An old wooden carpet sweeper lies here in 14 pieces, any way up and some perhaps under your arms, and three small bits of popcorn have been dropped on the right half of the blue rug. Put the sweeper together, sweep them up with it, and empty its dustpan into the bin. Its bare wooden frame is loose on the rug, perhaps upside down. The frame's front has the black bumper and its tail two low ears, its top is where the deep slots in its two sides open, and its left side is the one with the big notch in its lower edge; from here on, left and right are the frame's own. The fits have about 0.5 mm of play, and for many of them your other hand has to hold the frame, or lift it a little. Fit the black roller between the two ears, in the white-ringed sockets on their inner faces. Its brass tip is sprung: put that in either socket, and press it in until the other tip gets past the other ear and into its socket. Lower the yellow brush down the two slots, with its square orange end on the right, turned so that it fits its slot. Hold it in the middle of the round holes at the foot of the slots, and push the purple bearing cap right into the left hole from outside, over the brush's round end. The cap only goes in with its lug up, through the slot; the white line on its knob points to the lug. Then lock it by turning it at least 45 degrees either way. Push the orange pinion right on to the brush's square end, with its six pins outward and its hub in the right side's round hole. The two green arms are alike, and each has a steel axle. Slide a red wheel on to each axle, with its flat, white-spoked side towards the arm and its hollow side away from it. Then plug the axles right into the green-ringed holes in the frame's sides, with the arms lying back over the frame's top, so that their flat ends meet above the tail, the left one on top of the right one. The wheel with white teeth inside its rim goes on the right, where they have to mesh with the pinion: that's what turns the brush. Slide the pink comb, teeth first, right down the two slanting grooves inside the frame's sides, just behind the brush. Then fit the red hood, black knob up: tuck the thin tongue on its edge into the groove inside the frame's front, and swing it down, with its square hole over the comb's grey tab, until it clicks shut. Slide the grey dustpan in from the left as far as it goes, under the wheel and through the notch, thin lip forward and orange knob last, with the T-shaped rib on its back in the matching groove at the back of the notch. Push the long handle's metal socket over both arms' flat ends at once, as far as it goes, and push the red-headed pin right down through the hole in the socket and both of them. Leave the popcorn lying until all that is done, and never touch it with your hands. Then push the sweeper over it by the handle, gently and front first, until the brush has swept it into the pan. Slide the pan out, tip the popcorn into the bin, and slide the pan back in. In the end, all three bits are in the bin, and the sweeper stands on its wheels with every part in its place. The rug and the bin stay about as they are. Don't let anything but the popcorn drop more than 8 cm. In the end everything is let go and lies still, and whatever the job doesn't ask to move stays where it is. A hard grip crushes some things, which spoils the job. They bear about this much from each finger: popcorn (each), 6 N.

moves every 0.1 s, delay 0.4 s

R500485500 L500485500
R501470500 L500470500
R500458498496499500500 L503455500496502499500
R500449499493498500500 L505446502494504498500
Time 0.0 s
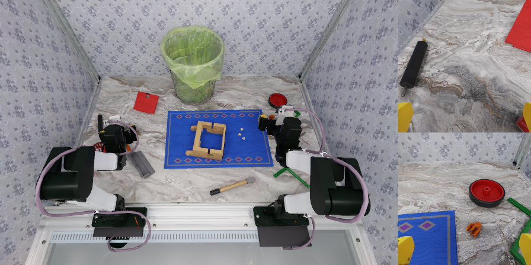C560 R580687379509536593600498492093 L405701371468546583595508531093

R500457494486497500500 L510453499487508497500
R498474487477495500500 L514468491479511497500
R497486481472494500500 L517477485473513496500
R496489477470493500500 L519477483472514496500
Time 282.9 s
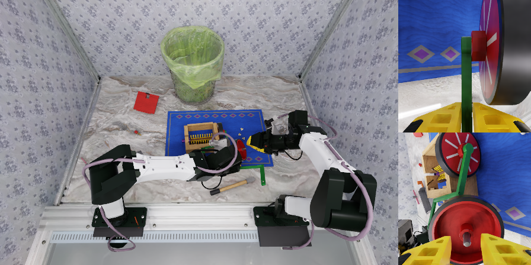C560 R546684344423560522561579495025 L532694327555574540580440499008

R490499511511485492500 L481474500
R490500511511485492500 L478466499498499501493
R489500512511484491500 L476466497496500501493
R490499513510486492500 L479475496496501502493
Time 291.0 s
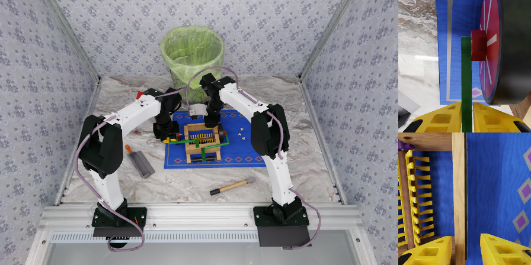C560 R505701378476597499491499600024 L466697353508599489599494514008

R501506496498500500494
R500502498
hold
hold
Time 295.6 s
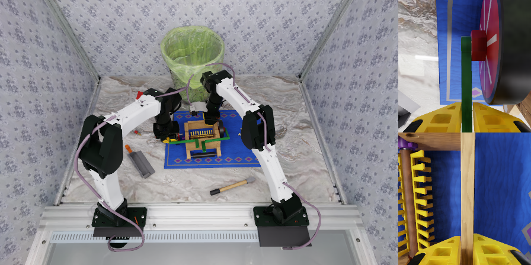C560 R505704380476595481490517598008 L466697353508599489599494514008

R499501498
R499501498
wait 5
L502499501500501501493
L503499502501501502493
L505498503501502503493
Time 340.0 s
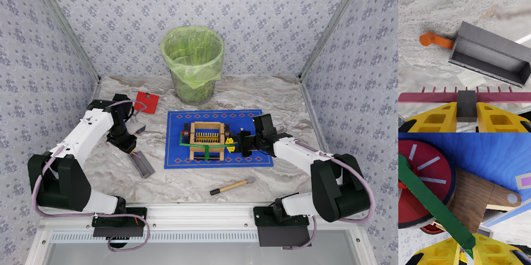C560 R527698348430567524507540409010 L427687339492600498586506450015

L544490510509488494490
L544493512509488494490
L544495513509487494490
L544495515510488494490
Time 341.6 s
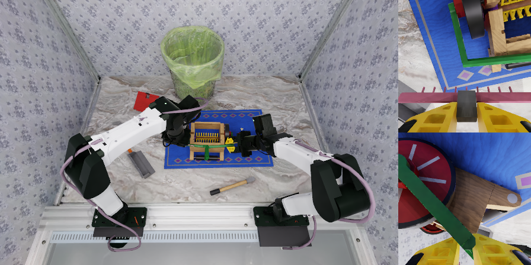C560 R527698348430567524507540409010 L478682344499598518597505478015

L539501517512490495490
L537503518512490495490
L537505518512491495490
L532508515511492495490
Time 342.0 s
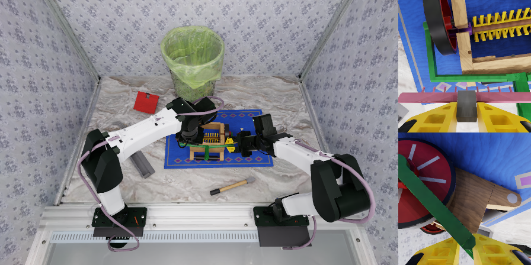C560 R527698348430567524507540409010 L490682346500597523599504485015

L526509515510493495490
L520506514510494495490
L516505514509496495490
L513505512509497496490
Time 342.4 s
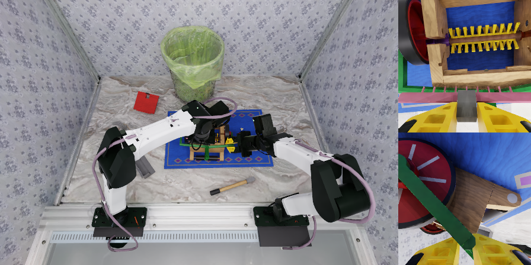C560 R527697348430567524507540408010 L499685348499596528600503492015

L511507511508498496490
L508508509507498498490
L506510507506498499490
L506511507506498499490
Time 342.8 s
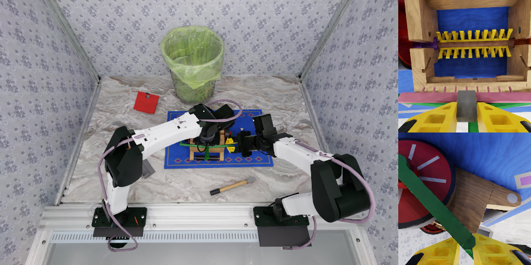C560 R527697348430567524507540408010 L503688350499595530600502495015

L506513506505498499490
L505514506505498499490
L505511506505499499490
L505508506505499499490
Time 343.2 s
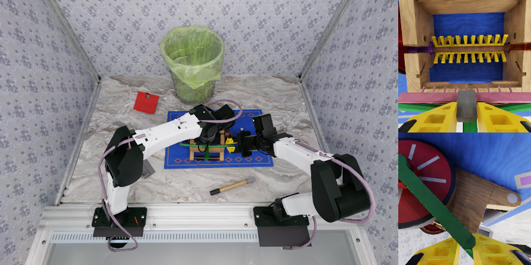C560 R527697348430567524507540408010 L504689351501595532600501496015

L506505506506499499490
L506505506505499499490
L505505506505499499490
L505505506505499499490
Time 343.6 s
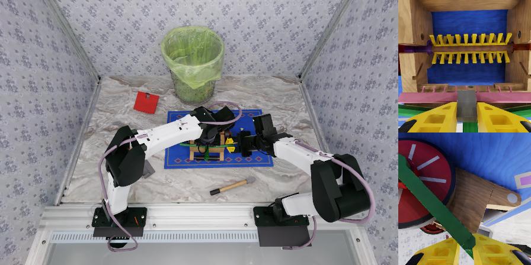C560 R527697348430567524507540408010 L504692350500595532600501496015

L504504505505499499490
L503502504504499499490
L502500503
L501499502
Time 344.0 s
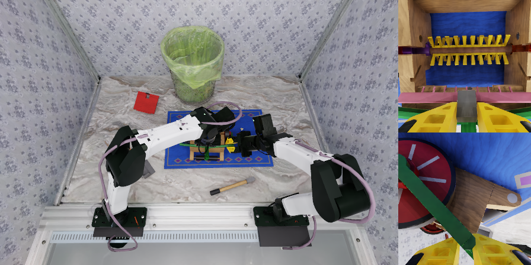C560 R527697348430567524507540408010 L504692351501594533600501496015

hold
hold
hold
hold
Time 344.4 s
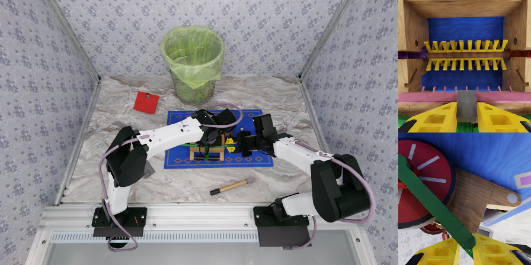C560 R527697348430567524507540408010 L505693352501593537600500497015

hold
L498500501
L497501503499499500490
L497502504
L497502505
L497503505
L497504504
L498504504
L498503504
L498502505
L498502504
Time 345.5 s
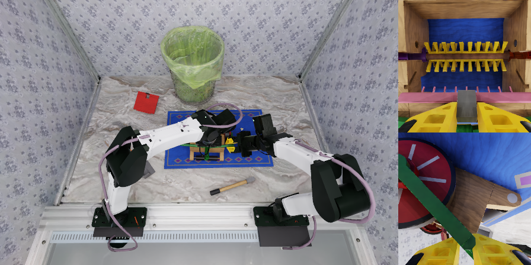C560 R527697348430567524507540408010 L505694352501593537600500497015

L498502504
L498502504
L498502503
hold
hold
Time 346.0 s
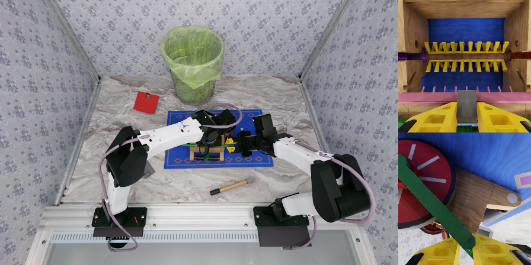C560 R527697348430567524507540408010 L505694352501593537600500498015

L502500499
L502500498
L501500498
L501500499
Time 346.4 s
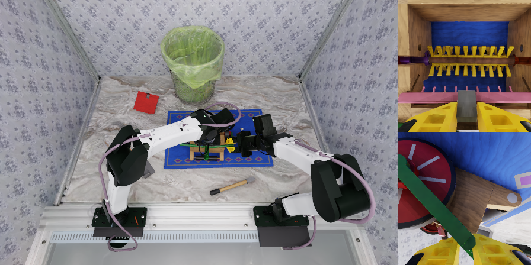C560 R527697348430567524507540408010 L504694354500593537600500499015

hold
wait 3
L501500499
L502500498
L503500498
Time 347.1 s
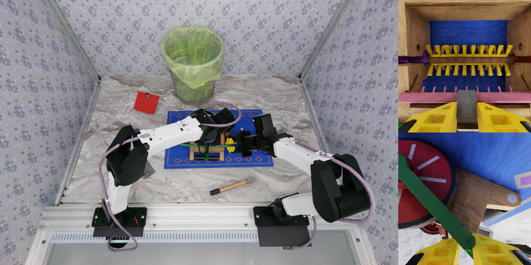C560 R527697348430567524507540408010 L505695353501593536600500498015

L503500497500501500490
L503500497
L504500497
L503500497
L503500497
L503499497
L503499497
L503499498
L503499498
L503499498
L503499498
L502499499
L502499499
L502499499
L502499499
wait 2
L498500502
L497500502
L497500503
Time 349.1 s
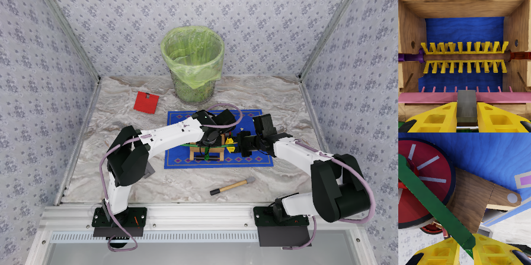C560 R527697348430567524507540408010 L506695352501593536600500497015

L496500503
L496500504
L495501505
L496501505
L496501504
L496501504500499500490
L496501504
L496501505
L496502505
L496502505
L496502505
L496502504
L497502501
L498502499
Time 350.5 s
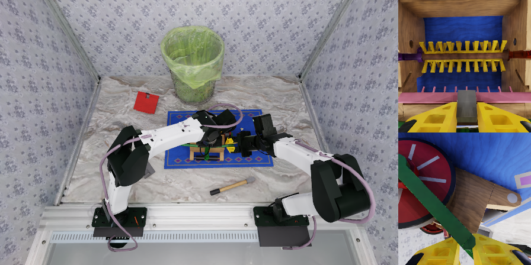C560 R527697348430567524507540408010 L506695352502593536600499497015

L498502499
L498502499
L498502499
L498502499
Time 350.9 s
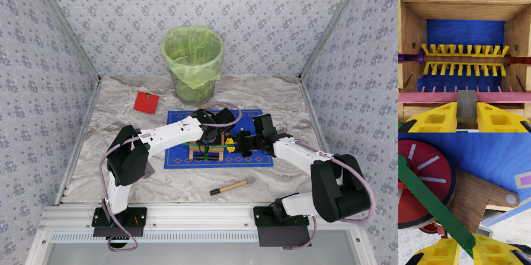C560 R526697348430567524507540408010 L506695354502593536600499498015

L498502499
L498502499
L498501499
L497501499
L497501499
L498501499
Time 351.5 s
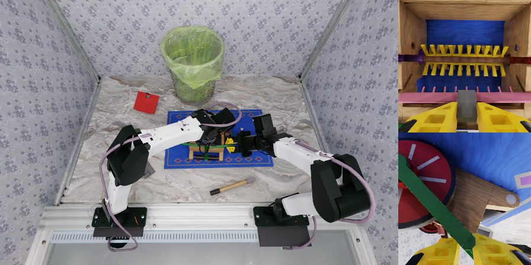C560 R526697348430567524507540408010 L506695354502593537600499497015

L498501499
L498501499
L498501500
L497501500
L497501500500501501490
L497501500
L496501500
L496501500
L496501500500502501490
L495501500
L495501500
L495501499
L495501499
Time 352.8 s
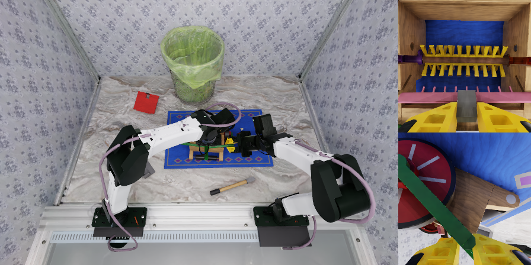C560 R527697348430567524507540408010 L506695354503593537600498497015

L495501499
L496501499
L496501498
L496501498
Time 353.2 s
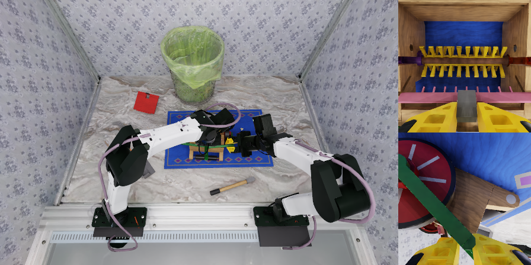C560 R527697348430567524507540408010 L506695354504593538600498496015

L496501498
L496501498
L496501498
L496501498
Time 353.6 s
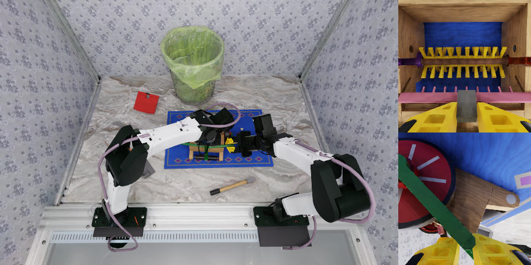C560 R527697348430567524507540408010 L506695354504593538600498495015

L496501498
L496501498
L497501498
L497501498
L497501498
L497501498
L498501498
L498501498
L498501499
L498500499
L498500499
hold
L498500499
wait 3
L504499500
L504499500
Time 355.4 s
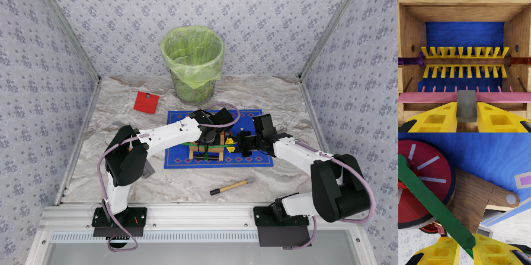C560 R526697348430567524507540408010 L505695354503593537600499495015

L504499501
R500501501 L503501502
R499500501 L503503503
R498500501 L503505504500500500490
R498500501 L502507505
R497500501 L502509507
R497500501 L502511508
R496500501 L502512509
R496500501 L502513510
R497500502 L504514510
R497500502 L505514511
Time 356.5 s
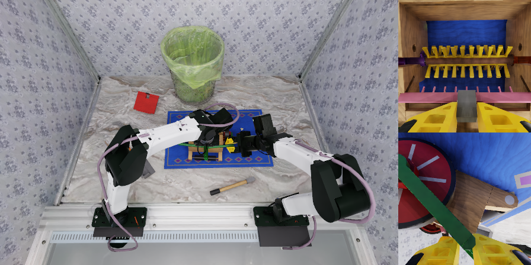C560 R526697348430567524507540408010 L504696354501593536600500496015

R497501503 L505513510
R498501503 L505512510
R498501503 L506510508
R499501503 L507509507
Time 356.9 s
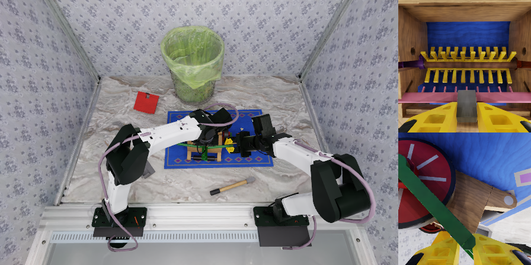C560 R526697347430567523508539408010 L503697355500593536600502496015

R499501503 L507509508
R499501503 L507509508
R499501503 L507508507
R500501502 L507504504
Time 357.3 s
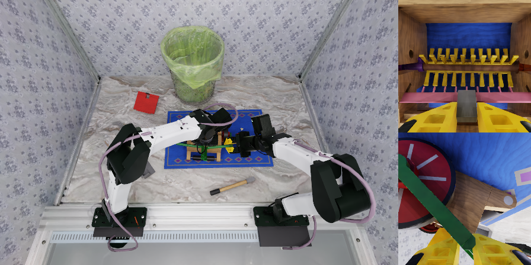C560 R525697347430567523507539408010 L502698355499594535600502496015

L507502502
L507502501
L507502501
L506502500
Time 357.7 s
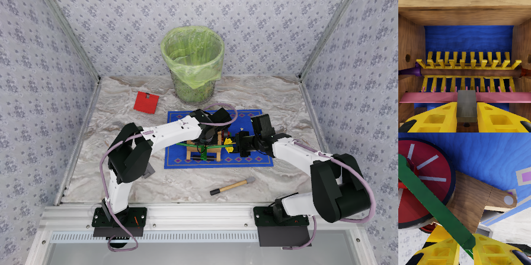C560 R525697347430567524507539408010 L502700357499593536600502497015

L506502500
L506502500
L506502500
L506502500
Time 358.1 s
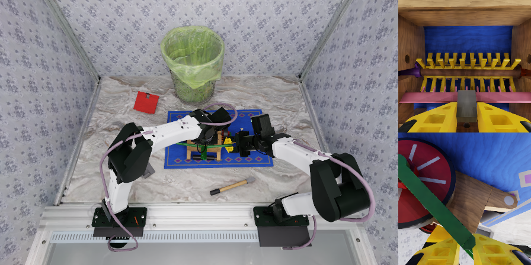C560 R525698348430567524507540409010 L502700357500593536600502497015

L506502500
L505502499
L505502499
L505502499
L504502499
L504502499
L505502499
L505502499
L503501499
L502501500500500499490
L502501499500500499520
L502501499500500499520
L503500500500500499517
L506496500
L507496500
L507496499
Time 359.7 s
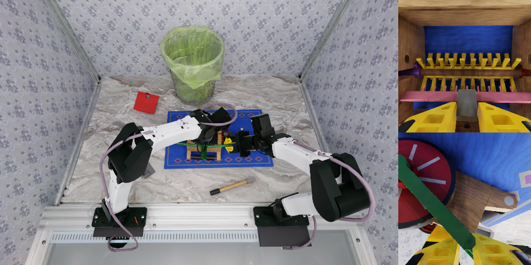C560 R525698348430567524507540409010 L502700357499593536600502497025

L507496499
L507496500
L506495500
L505494499
L507489496
L508485492500502498500
L507472488
L505460484
L494453492502506496500
L484449500505512494500
L486451502505512493500
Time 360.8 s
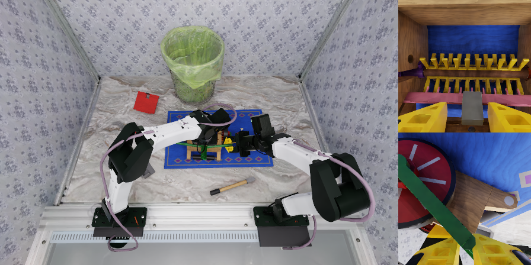C560 R525698348430567524507540409010 L501701357498593536600503497033

L479451511507516491492
L474454522510519491492
L478459520511515492495
L479456526514517490494
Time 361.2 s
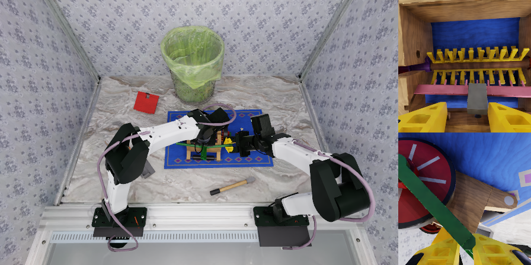C560 R525698348430567524507540409010 L499698355499594535600505491034

L483456527516521488495
L481457528517526486492
L478455531518527487495
L481457532520528487492
